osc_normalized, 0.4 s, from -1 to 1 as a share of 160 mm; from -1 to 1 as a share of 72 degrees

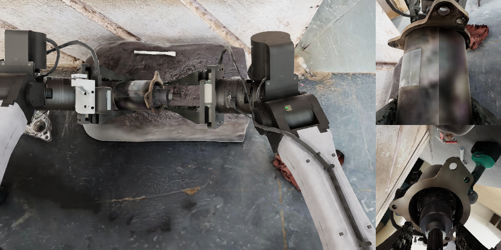R 304 -6 293, 15 94 -30, -86 -3 -51, 39. L 320 69 256, 14 -93 -34, -92 1 -40, 53. Camera 29 -18 871, 36 -3 -93, 0 -100 3

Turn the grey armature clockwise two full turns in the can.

[-0.003, 0.001, -0.001, -0.086, -0.545, 0.186, 0.17, -0.002, -0.002, 0.008, -0.001, 0.000, -0.001, 0.74]
